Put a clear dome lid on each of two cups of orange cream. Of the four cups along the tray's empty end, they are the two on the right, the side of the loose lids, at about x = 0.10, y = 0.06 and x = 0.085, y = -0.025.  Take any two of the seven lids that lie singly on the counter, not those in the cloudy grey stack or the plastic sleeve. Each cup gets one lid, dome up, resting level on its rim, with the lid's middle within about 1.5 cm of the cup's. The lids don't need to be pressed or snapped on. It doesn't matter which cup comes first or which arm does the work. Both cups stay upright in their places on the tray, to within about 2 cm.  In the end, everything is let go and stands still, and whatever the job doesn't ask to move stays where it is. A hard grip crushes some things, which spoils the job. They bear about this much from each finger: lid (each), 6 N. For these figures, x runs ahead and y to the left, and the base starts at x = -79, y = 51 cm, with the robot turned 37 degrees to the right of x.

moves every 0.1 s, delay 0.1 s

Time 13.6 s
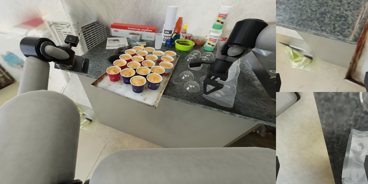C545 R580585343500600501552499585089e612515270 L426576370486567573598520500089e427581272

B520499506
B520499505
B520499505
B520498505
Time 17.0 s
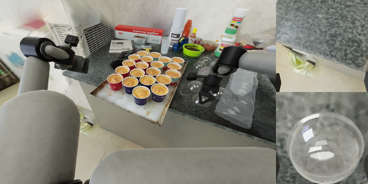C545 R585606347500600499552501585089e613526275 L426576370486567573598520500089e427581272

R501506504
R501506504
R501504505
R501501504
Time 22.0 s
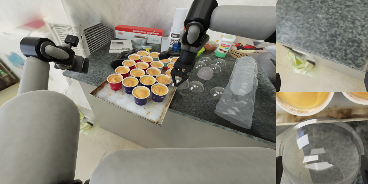C545 R543579347499600500552501585080e593514292 L426576370486567573598520500089e427581272

R464500500
R464499500e470493515
R464500499e468490513
R461499501
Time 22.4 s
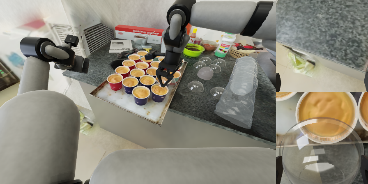C545 R529579346500600499553501585080e582512298 L426576370486567573598520500089e427581272

R460498502
R461502501e461483504
R464504501e460482501
R467502501
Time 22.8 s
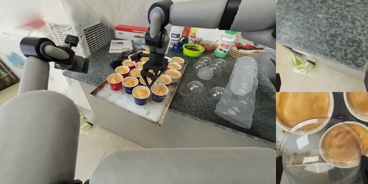C545 R515581346500600499552500585080e569508300 L426576370486567573598520500089e427581272

R474500500
R486509500
R493514502e485495499
R496514502e486494497
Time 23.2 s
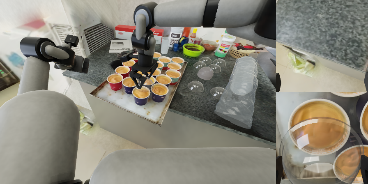C545 R508584346500600500552500586080e561506301 L426576370486567573598520500089e427581272

R494508500
R493505500
R497508500
R498509501
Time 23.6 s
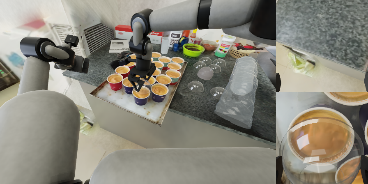C545 R506586346500600500551500586080e558505300 L426576370486567573598520500089e427581272

R497508501e490497498
R498509501e490496498
R498505499
R497499501
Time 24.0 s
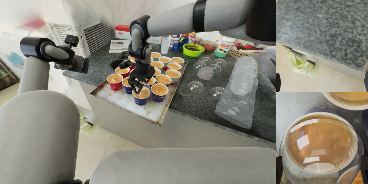C545 R505589346500600500551500586080e556505300 L426576370486567573598520500089e427581272

hold
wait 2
R501504501
R501506500
R501505500
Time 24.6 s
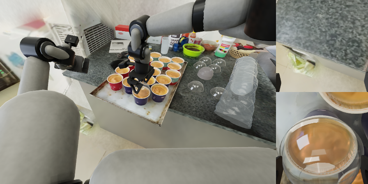C545 R505590346500600501552499586080e555505300 L426576370486567573598520500089e427581272

R500503500
hold
hold
hold
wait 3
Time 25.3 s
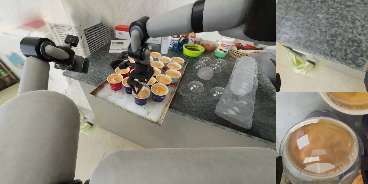C545 R505591346500600500551500586080e555505300 L426576370486567573598520500089e427581272

hold
hold
R501502500
R501504500
R501506499
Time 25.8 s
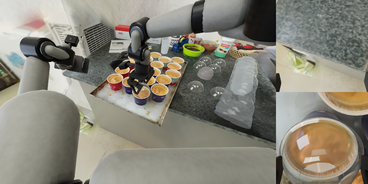C545 R505591346500600501552499586080e555506300 L426576370486567573598520500089e427581272

R500505499
R500503500500500500510
R501502500500500499510
R502488500500500499507
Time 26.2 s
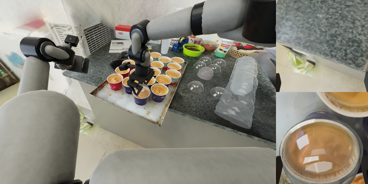C545 R505593346500600501552499586088e556506300 L426576370486567573598520500089e427581272

R502472500
R516464504
R528458511e518476484
R539473514e522481485
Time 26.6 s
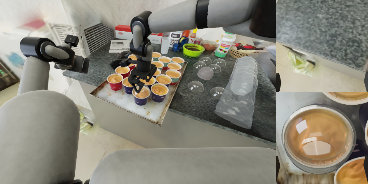C545 R510584347500600499552501586088e558502298 L426576370486567573598520500089e427581272

R539484513
R538495509
R538498508
R538497510
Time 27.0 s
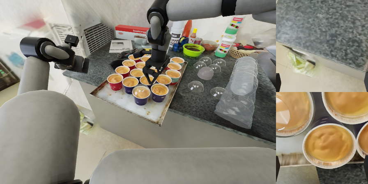C545 R524580353501600501552499585088e566498294 L426576370486567573598520500089e427581272

R537498510
R537498510
R537497509
R538496510
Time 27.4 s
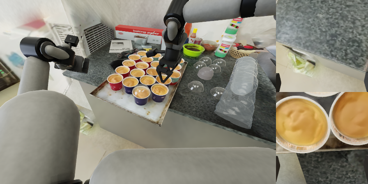C545 R538581357500600499552500586088e572498292 L426576370486567573598520500089e427581272

R537495511
R538495512
R539496511
R539496511
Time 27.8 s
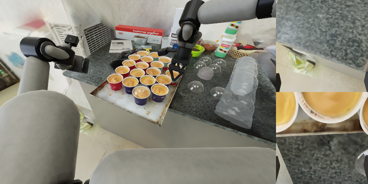C545 R552581362500600500551500586088e576498290 L426576370486567573598520500089e427581272

R539496511
R539496510
R539498510
R539501510
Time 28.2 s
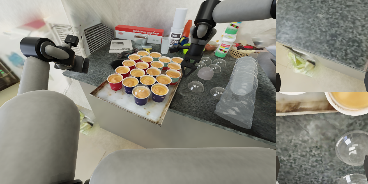C545 R566579367500600502551499586088e579499288 L426576370486567573598520500089e427581272

R538504508e514509501
R537510507e514512503
R532513508
R525511509
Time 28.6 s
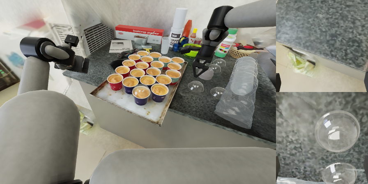C545 R581584371502600500552499585088e583502289 L426576370486567573598520500089e427581272

R515506507
R506507505
R501510503
R500511503
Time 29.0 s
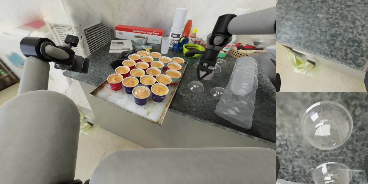C545 R586590372501600499552500585088e584506291 L426576370486567573598520500089e427581272

R501508504
R500504505
R499502505
R499502505
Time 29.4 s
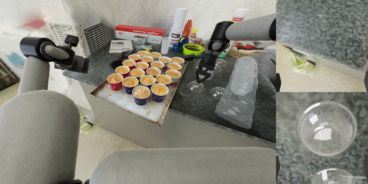C545 R587594372501600499552500585088e585508292 L426576370486567573598520500089e427581272

R499502505
R499502505
R499501505
R498498505
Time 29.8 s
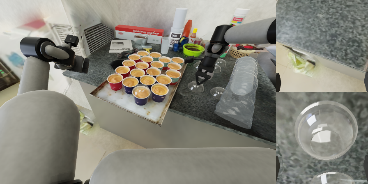C545 R588597372501600499552500585088e585510293 L426576370486567573598520500089e427581272

R497495505
R497494505
R497493505
R499495503
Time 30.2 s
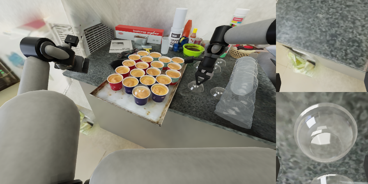C545 R587597372501600500552500585088e585510293 L426576370486567573598520500089e427581272

R499497502
R499498501
hold
hold
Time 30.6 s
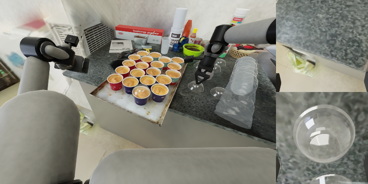C545 R587596373501600500552500585088e585511293 L426576370486567573598520500089e427581272

hold
R501509502
R503517503
R503521502
R500515499
R498510501
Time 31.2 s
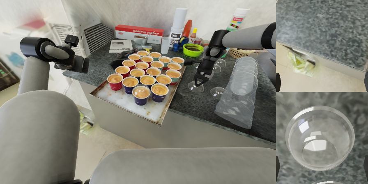C545 R588602373501600500553500585088e585513294 L426576370486567573598520500089e427581272

R498509501
R498510501
R499511499
R499509500
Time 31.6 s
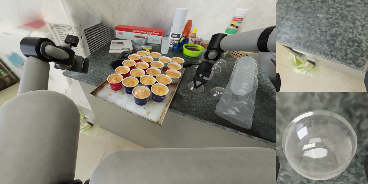C545 R588605373501600500552499585088e585515295 L426576370486567573598520500089e427581272

R499507501
R499508501
R499506500
R499504500
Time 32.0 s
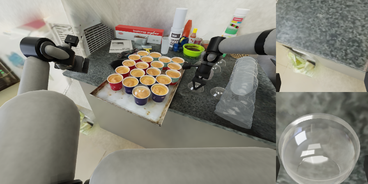C545 R588608374501600500552499585088e585516296 L426576370486567573598520500089e427581272

hold
hold
hold
R499500501500500501490
R499500500500500500490
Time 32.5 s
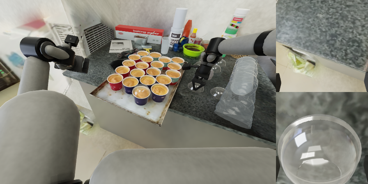C545 R588608374500600500552499585085e585517296 L426576370486567573598520500089e427581272

R500500500500500500493
hold
hold
hold
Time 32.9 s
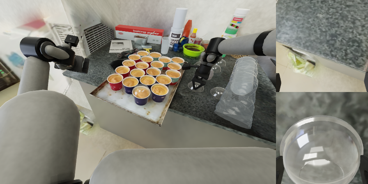C545 R588608374500600501552499585078e585517296 L426576370486567573598520500089e427581272

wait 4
R500499499500500500505
R500499499499500500505
R500499499499500500496
R500499500500500500495
hold
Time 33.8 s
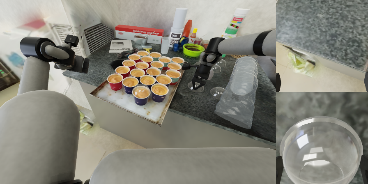C545 R588608374501600501552499585079e585517296 L426576370486567573598520500089e427581272

hold
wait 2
R500480500
R500461499
R494444498
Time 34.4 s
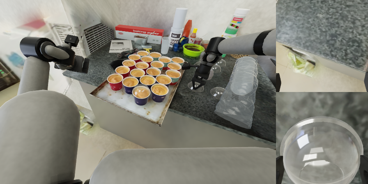C545 R587606374499600500552501586077e585515296 L426576370486567573598520500089e427581272

R491438496
R476449489
R463460485
R460476483
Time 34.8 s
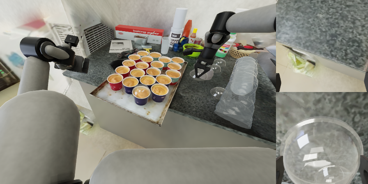C545 R578583371500600501552499585077e583503290 L426576370486567573598520500089e427581272

R464487485
R467493487e498495498
R478496491e500498500
R475496493
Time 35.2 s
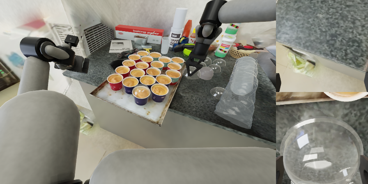C545 R564579365500600500551500586077e582499288 L426576370486567573598520500089e427581272

R473497491
R461497489
R469497494
R471497493
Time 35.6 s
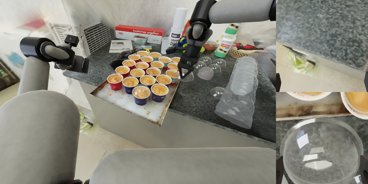C545 R555580361501600499552500586077e580499289 L426576370486567573598520500089e427581272

R469497490
R461497488
R470498492
R472500492
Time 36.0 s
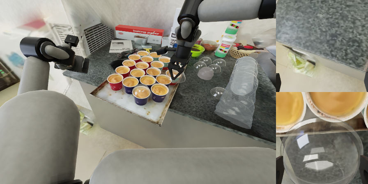C545 R543579358501600501551499586077e577499291 L426576370486567573598520500089e427581272

R470501490
R465503488
R470503490
R482508494
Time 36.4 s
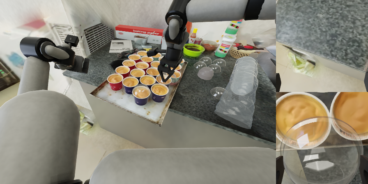C545 R533580354501600501552499585077e575501293 L426576370486567573598520500089e427581272

R489511496
R491513496
R491510497e492499502
R492507497e491496501
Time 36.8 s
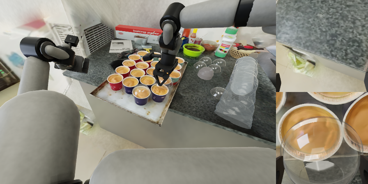C545 R530585352500600500552500585077e573503296 L426576370486567573598520500089e427581272

R496507499
R498505501
R498507500
R498508498
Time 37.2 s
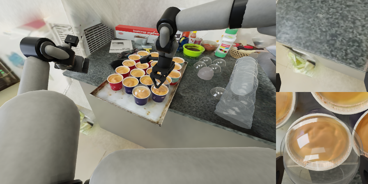C545 R528587352500600501552499586077e571503296 L426576370486567573598520500089e427581272

R499507498
R501506498e495497500
R501503499e495496499
hold
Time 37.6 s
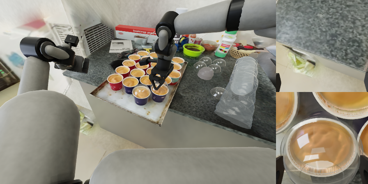C545 R528590351501600500552500586077e571504297 L426576370486567573598520500089e427581272

R499497501
hold
hold
hold
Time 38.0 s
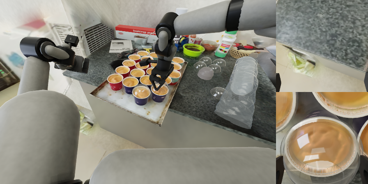C545 R528589352501600500552499585077e570503296 L426576370486567573598520500089e427581272

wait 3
R501502500
R502503499
R502503499
R502502499
R502501499
